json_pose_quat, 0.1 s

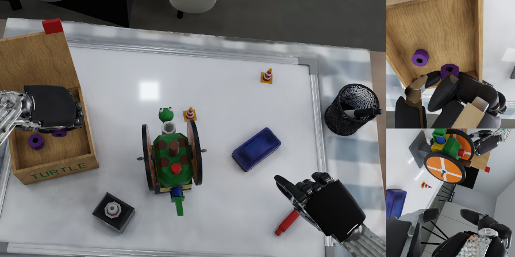R 358 -113 181, 55 79 -26, -7 35 93, 29, tips 16 20 147, -1 70 141, -6 41 89, -15 37 86, -37 37 81. L 420 292 116, -26 -7 -96, 22 -98 1, 25, tips 41 21 135, 55 70 123, 45 47 85, 53 47 79, 68 35 63. Camera 133 65 881, 39 -3 -92, 12 -99 8
{"right": {"position": [0.358, -0.113, 0.181], "rotation": [0.255, 0.138, 0.782, 0.552], "gripper": 0.029, "thumb": [0.016, 0.020, 0.147], "index": [-0.001, 0.070, 0.141], "middle": [-0.006, 0.041, 0.089], "ring": [-0.015, 0.037, 0.086], "little": [-0.037, 0.037, 0.081]}, "left": {"position": [0.420, 0.292, 0.116], "rotation": [0.019, 0.985, 0.109, -0.132], "gripper": 0.025, "thumb": [0.041, 0.021, 0.135], "index": [0.055, 0.070, 0.123], "middle": [0.045, 0.047, 0.085], "ring": [0.053, 0.047, 0.079], "little": [0.068, 0.035, 0.063]}}

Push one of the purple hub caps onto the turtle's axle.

{"right": {"rotation": [0.256, 0.137, 0.782, 0.552], "gripper": 0.032}, "left": {"position": [0.420, 0.293, 0.117], "rotation": [0.017, 0.985, 0.110, -0.130], "gripper": 0.000, "index": [0.055, 0.069, 0.123]}}
